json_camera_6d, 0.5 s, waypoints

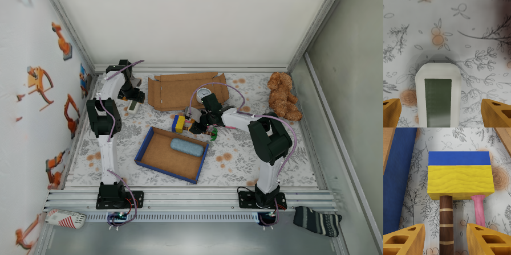R -1 -10 1023, -65 22 73, 25 -84 48, 36. L -308 -144 1110, 1 38 92, 98 18 -9, 72. Camera 946, 0 -50 -87
{"right": {"position": [-0.001, -0.010, 1.023], "rotation": [-0.719, -0.488, -0.495, 0.245, -0.844, 0.476], "gripper": 0.036}, "left": {"position": [-0.308, -0.144, 1.110], "rotation": [0.202, -0.906, 0.373, 0.979, 0.183, -0.088], "gripper": 0.072}}

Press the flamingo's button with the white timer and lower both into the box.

{"right": {"position": [0.001, -0.007, 1.031], "rotation": [-0.723, -0.488, -0.489, 0.240, -0.841, 0.485], "gripper": 0.036}, "left": {"position": [-0.310, -0.144, 1.115], "rotation": [0.193, -0.909, 0.368, 0.981, 0.170, -0.095], "gripper": 0.072}}
